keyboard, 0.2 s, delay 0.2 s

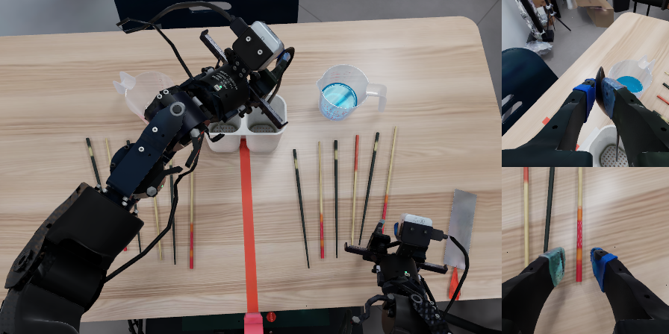R 258 717 100, 17 64 75, 98 -1 -22, 22. L 50 499 314, 68 33 66, 65 15 -75, 5. Camera 754, 1 96 28, 100 -1 0

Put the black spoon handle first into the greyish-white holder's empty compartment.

R> f4 s3 L> a4 f22 s1 l1 x5
